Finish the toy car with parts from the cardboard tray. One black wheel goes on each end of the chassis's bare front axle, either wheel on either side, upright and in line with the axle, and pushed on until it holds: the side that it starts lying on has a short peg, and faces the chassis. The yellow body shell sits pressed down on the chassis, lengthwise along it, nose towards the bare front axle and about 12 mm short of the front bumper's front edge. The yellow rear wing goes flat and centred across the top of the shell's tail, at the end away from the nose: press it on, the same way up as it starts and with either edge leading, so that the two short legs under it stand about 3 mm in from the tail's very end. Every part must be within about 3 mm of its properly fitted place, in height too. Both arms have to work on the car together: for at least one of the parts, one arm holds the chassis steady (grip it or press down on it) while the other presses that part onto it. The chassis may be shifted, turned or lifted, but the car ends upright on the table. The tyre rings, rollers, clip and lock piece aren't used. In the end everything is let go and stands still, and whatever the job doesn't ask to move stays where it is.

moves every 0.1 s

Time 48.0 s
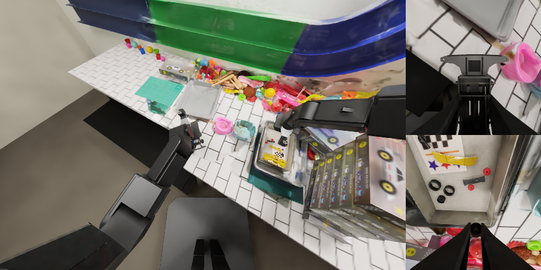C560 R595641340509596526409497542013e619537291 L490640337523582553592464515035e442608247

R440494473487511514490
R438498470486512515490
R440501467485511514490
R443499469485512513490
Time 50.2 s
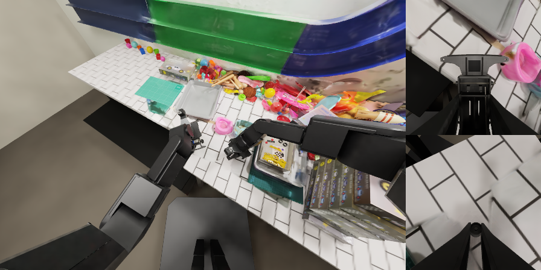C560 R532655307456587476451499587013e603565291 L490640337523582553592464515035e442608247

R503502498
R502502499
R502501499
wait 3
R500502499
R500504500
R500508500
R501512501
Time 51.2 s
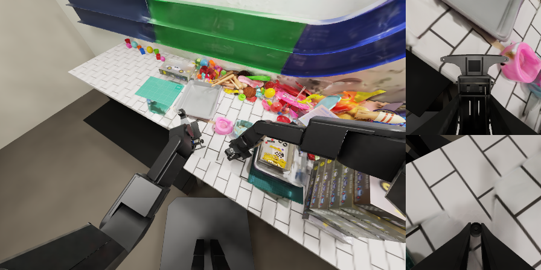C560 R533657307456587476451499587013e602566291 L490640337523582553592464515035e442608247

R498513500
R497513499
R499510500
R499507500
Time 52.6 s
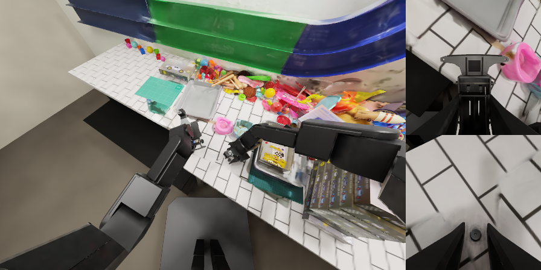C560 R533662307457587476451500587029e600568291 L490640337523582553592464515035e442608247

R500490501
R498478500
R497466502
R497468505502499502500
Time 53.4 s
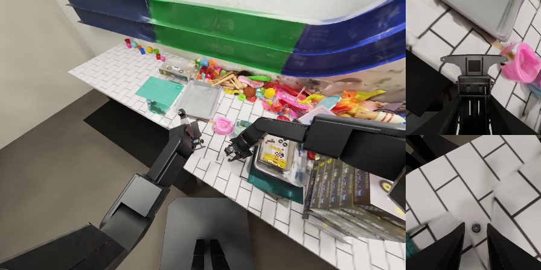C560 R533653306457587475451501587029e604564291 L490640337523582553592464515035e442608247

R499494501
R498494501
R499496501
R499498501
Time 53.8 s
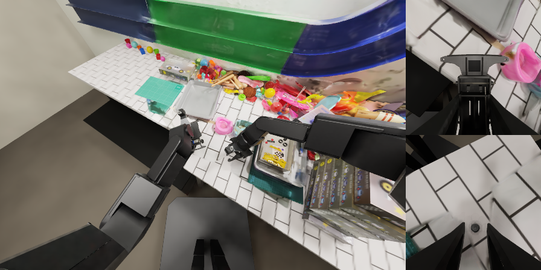C560 R533651307457587476451500587029e604564291 L490640337523582553592464515035e442608247

hold
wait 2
R498500501501500500500e500499501
R494500504503502499500e498498503
R488501506506505498500e496496505
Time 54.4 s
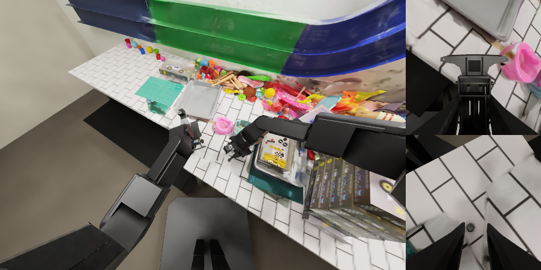C560 R531651309456588481455497589029e604563291 L490640337523582553592464515035e442608247

R485502505508506495500e493495508
R485503502507508493500e490495509
R488503501506511491500e489494511
R492503498505512488500e487493512
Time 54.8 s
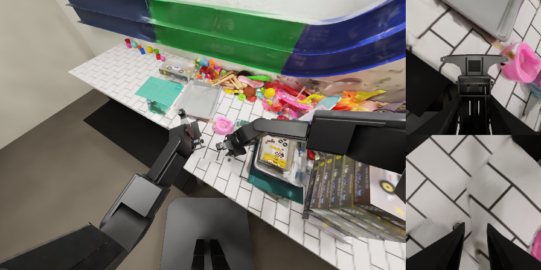C560 R528651314466594499473491596029e602560294 L490640337523582553592464515035e442608247

R498503493502512485500e486493512
R505503488499513483500e487494511
R510504486499512483500e488495510
R512503484498509484500e489495508
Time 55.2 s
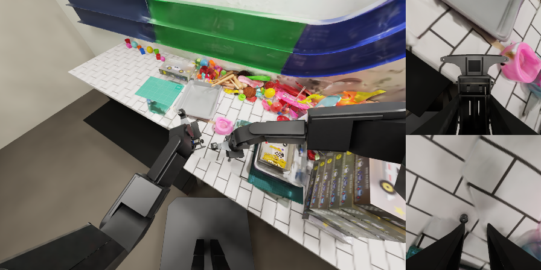C560 R533651312490599504494496600029e599557298 L490640337523582553592464515035e442608247

R511503483496507487500e491496507
R505502488497503493500e493498505
R500501494e495500503
R498502496
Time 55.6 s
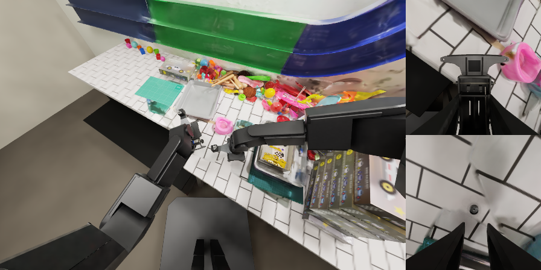C560 R535652309499600501499499600029e597556299 L490640337523582553592464515035e442608247

R497502497
R497502497
R497502497
R497502497
R498502498
R499501498
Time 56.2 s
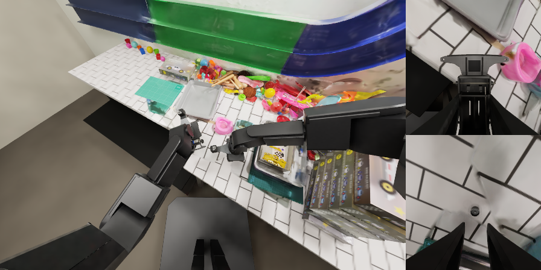C560 R535652308499600500498500600029e597556300 L490640337523582553592464515035e442608247

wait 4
R500504500
R500508499
R502517499
R505525500501501499500
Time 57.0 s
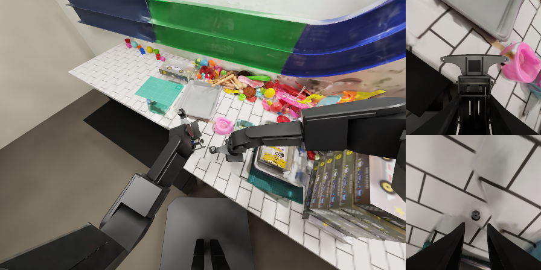C560 R533654308498600501497499600029e595557300 L490640337523582553592464515035e442608247

R508530500500502497500
R508529499500502497500
R506521503
R506515502
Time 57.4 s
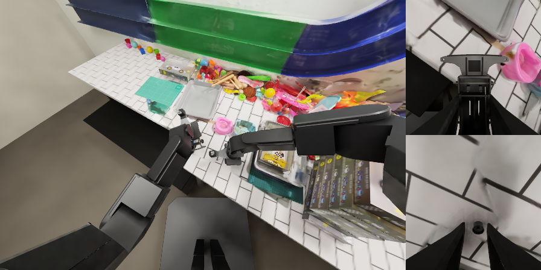C560 R534661307499600501497499600029e592561299 L490640337523582553592464515035e442608247

R507510503
R506507502
R505506501
R505506501
R505506501
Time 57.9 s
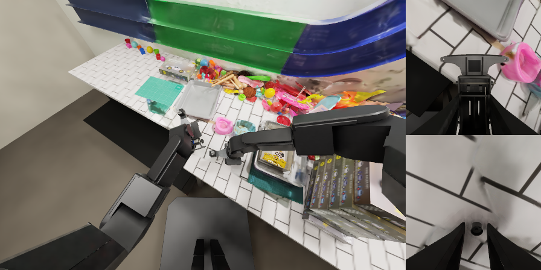C560 R534662308499600501498499600029e592562299 L490640337523582553592464515035e442608247

R505506501
R504505500
R502503500
R502503500
R502502500
R502501500
R502501500
R502501500
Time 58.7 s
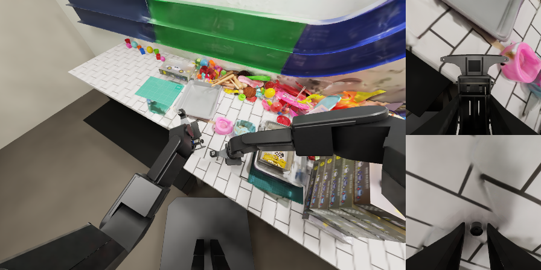C560 R535663308500600501498499600029e592562299 L490640337523582553592464515035e442608247

R502501500499500500471
R502501500499500500471
R502501502500501500485
R502500502500501500487
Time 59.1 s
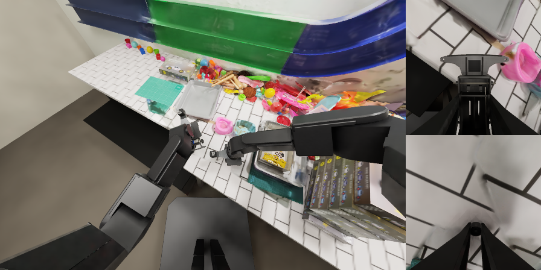C560 R535663307500600501498499600013e593562299 L490640337523582553592464515035e442608247

R502501502500501500487
R502501502501501500488
R502490503
R501480502500503500490
R505456503500508501490
R502435508501512503490
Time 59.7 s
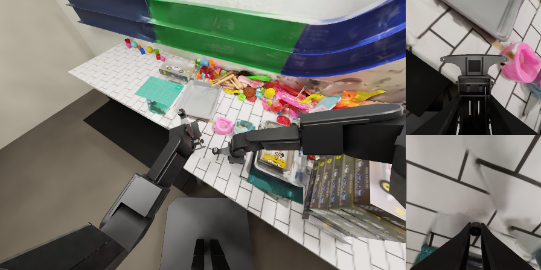C560 R539655308504600500509499600013e598558298 L490640337523582553592464515035e442608247

R502427514501516506490
R502430514500520507490
R500440515497522512490 L508499497502498496490
R496447519496521517490 L517498495504497493490
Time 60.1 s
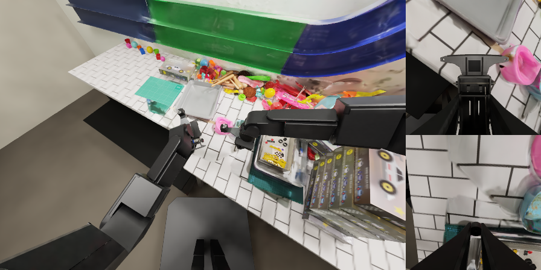C560 R542632314493600496541507591013e611548294 L491639339523579556591463515035e443608245

R494454526495521520490 L538496486508495484490
R492457530495521523490 L556496477512494477490
R493466531495521521490 L562500469511493475490
R497474530495520519490 L559499471511492475490
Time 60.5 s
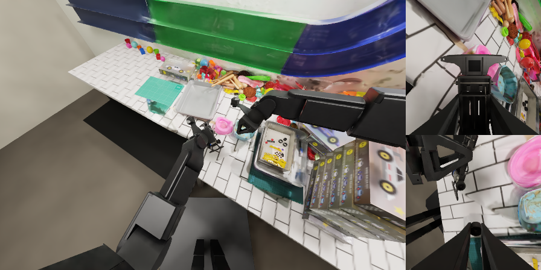C560 R538617325461592494560531574013e618545289 L512634333539556573574434511035e456612232

R493494518497513512490 L556497476512491476490
R491511508498507506490 L555501475510492477490e525499473
R489516500498503503490 L542509477505495484490e509499487
R487514498 L532510480503500493490
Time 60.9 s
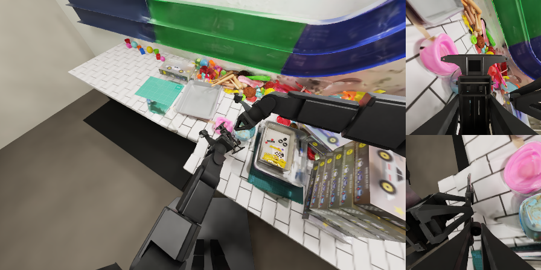C560 R536620328453588496565538566013e618548288 L529630328542530586551414505035e466612223

R491505499 L516508487501500496490
R495501499 L508510489e498500497
R497498499 L507506492e498500499
R496498498 L507503493
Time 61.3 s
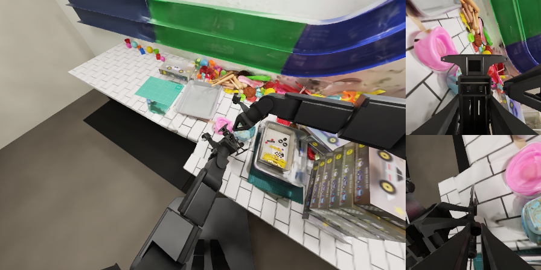C560 R535621329452588496565538565013e617549288 L532631326543528586549413505035e466612223

R497498498 L503504494
R497499498 L503504495
R497499498 L503503495
R497499498 L502503496
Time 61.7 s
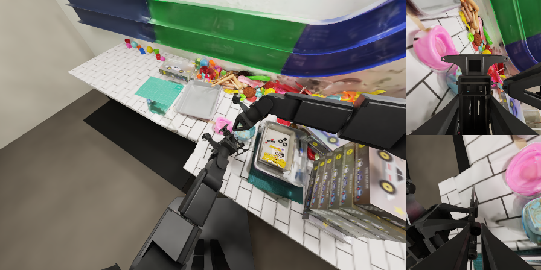C560 R535621329452588496565538566013e617549289 L532631326543528586549413504035e466612223

R498499499 L501503497
L500502498
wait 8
R499500499
R497501498
R495502497500499501490
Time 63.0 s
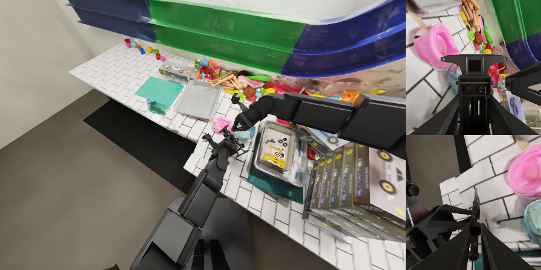C560 R534621328452587496564539566013e616550289 L533632325543529585549413505035e466612222

R494504497
R495508497
R496511498
R497512499
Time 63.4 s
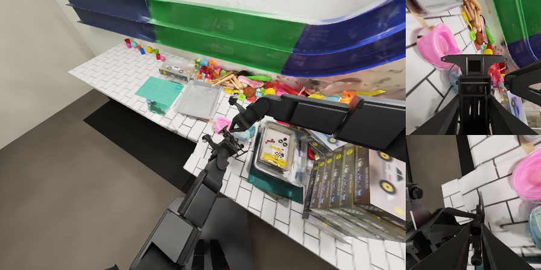C560 R531622328450587496563539567013e615551289 L532633325543530585549413506035e466612222

R497514499 L501499501
R497516498 L502497502
R496516498 L502497502
R497514498 L503496502
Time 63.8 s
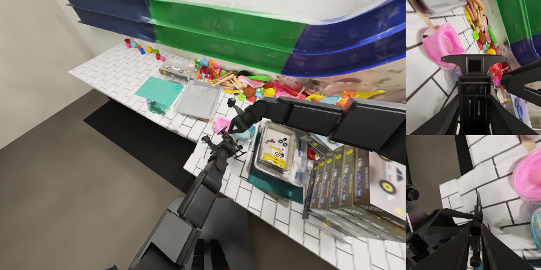C560 R530625328451587496564539566013e614552290 L531634324542531585550414507035e465612222

R495511498 L503495501
R496507498 L504496501
R497506498 L504496501
R497506498 L504496500
R497506498 L504496500
R497506498 L504496500
R497506498 L504495501
R497506498 L504495501
R497506498 L504496500
R497507498 L504496500
R497508498 L504496500
R497510497 L504495501
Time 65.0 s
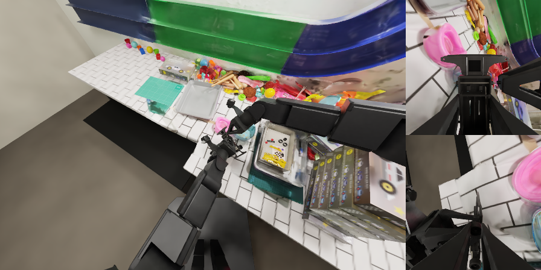C560 R530626328451587496564539566013e613553290 L531635325542531585550414507035e465612222

R497512497 L504495501
R497511497 L504495500
R498509497 L504496500
R498508497 L504496500
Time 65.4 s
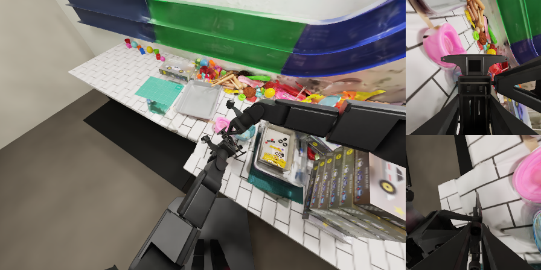C560 R529627327451587496564539567013e613554290 L531635325542531585550414507035e465612222

R498508497 L504495501
R498508497 L504495501
R498508497 L504495500
R498508497 L504496500
R498508497 L504495501
R498508497 L504495501
R498508497 L504496500
R501503498 L504496500
R503498498 L504495500
R504499499499500500517 L504496501e494501507
R503499500500500500517 L504496501e494501507
R502500501500500500515 L502498500
R502500501 L491501505
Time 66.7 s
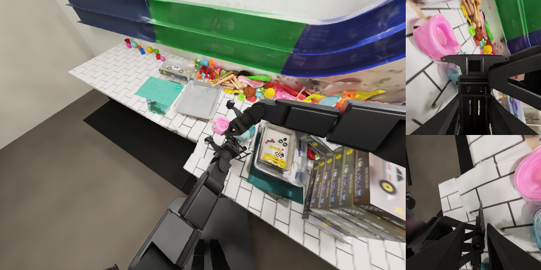C560 R530627327451587495563539567029e613554290 L535633323545530584548412506035e465612223

R503500501 L492502505
R503500501 L492503504
R502500501 L494503502
R507493501 L496504501
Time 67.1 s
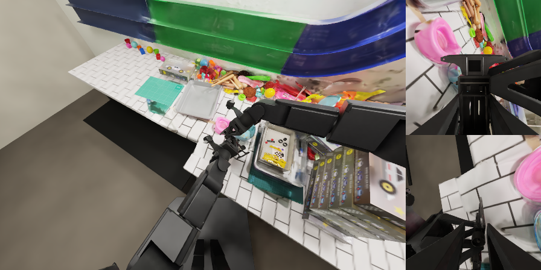C560 R530627327451587495563540567029e614553289 L534633324544530584549413505035e464612223

R512485502 L498502500
R528475506501499497500 L498502500
R539470509503497496500 L499502500e486501511
R552483513504494493500 L499501500502502505490e480501518
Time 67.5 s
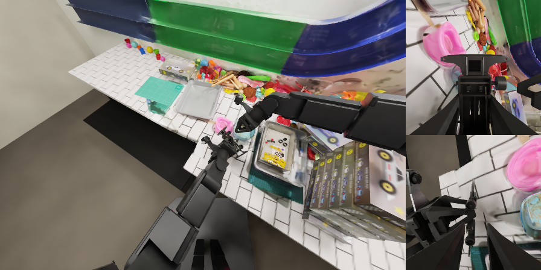C560 R540619327454589493560537570029e619547287 L531634324542531585550414507035e462612225

R559500513504491489500 L505497498507507513490
R566516515504491486500 L507496498511509521490
R573522516504493485500 L508498496515512529490
R577523517504493484500 L505498498517513533490
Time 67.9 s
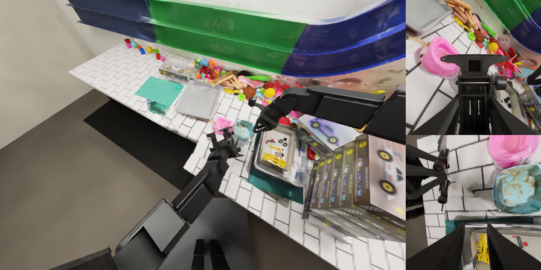C560 R562623329470595491550524583029e624541285 L531633325542531586577438484035e454611234

R576521518504493484500 L504500497516513533490
R574520518504493484500 L507501495516514533490e480493536
R574519516504493485500 L506503496516514534490e482491537
R575519515504493485500 L505503496516514534490
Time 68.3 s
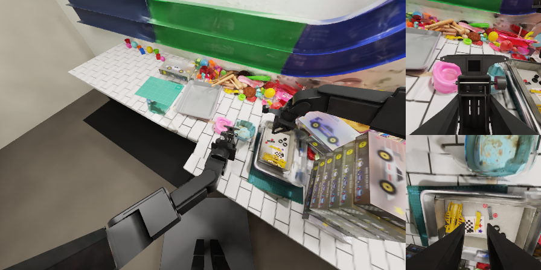C560 R587631333490599493538510592029e624539285 L532631325542529586591490459035e446609248

R576518515504493485500 L504505496515513534490
R568520513504494486500 L504507495516514535490
R560522511503496488500 L503506496516514534490
R539530506501498492500 L501507497516513534490
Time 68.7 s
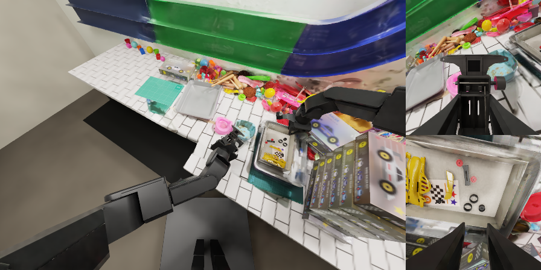C560 R610639337506600499528499596029e623539286 L532631325542530586573546449035e442603261

R524537504500500495500 L501507496516514535490
R513534498499500497500 L502507496516514535490
R513526496498502497500 L501505498516513534490e494484527
R512511499500502497500 L501505498516513534490e496484525
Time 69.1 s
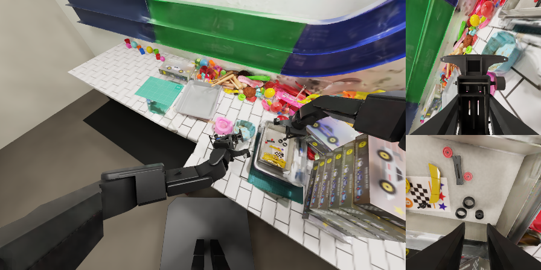C560 R612650337507600499527499596029e618545290 L532632325542530586528586457035e439596274

R512504500500502497500 L500505497515513533490
R507502499 L501503497511511524490
R507502499 L502501498507508515490
R507502499 L504501494502505506490
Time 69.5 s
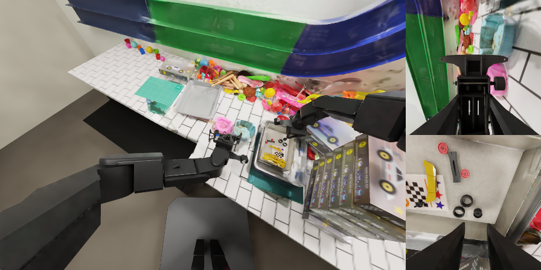C560 R613650338508600499528499596029e617545290 L531633326541530586494595470035e439591281

R507502499 L504502492
R505503499 L503503494
R504502499 L502504494
R501502499 L502504494
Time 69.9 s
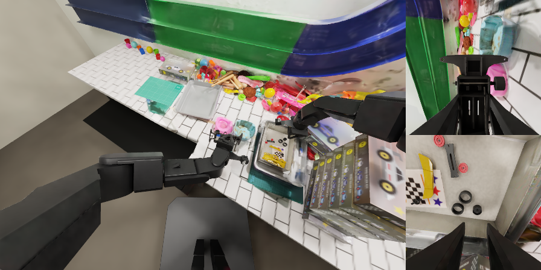C560 R615651337509600498529499596029e617546290 L532633325542530586493595470035e439590282

L502504494
L501503496
L501501498
L500501499
L500501499
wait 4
R500503500
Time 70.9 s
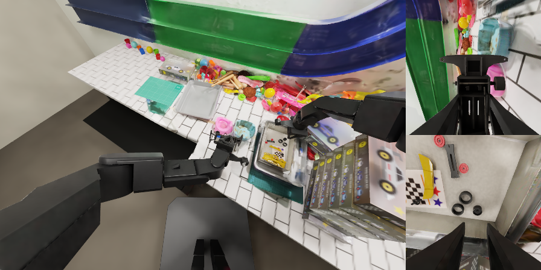C560 R615651337509600498528499596029e617546290 L532633324542531585492595470035e439590282

R500506501
R501514500
R501520500
R503521499
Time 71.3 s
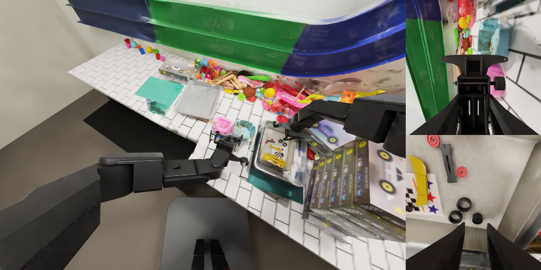C560 R614657337508600498527499596029e613549292 L532633324542531585493595470035e439590282

R505519500500500499500
R506512501
R505508500
R503503500
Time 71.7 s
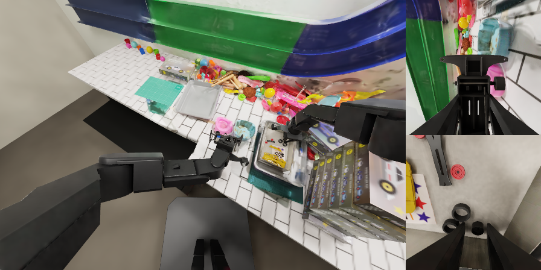C560 R615661337509600498527499596029e609553293 L532633324542531585493595469035e439590282

hold
hold
hold
R501501500500500499471
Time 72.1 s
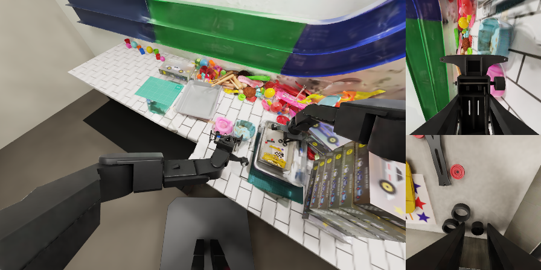C560 R616661337509600498527499596022e609553294 L532633324542531585493595469035e439590282

R501501500500500499471
R500501499500500500484
R500501500500500500487
R500501500500500500487
R500501500500500500487
R499490500
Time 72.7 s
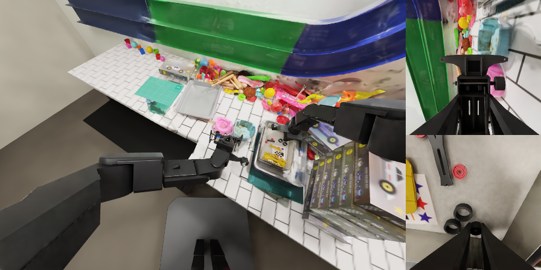C560 R616661337511599498527499596014e610552293 L532633324542531585493595469035e439590282

R498480500
R485459501500499503490
R478441507501499503490
R456442510500497506490
